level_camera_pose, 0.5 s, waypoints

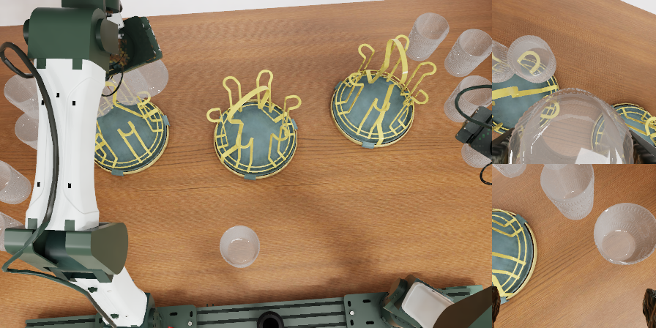R 438 707 306, 19 80 57, 84 17 -51, 93. L -208 590 411, -5 87 50, 93 -14 33, 69. Camera 903, -2 94 34, 100 2 0
R610677327519580557584517449093 L448648353495587550593486533069

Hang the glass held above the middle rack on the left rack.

R618687325529582549584503445093 L446654352484587547593497537028
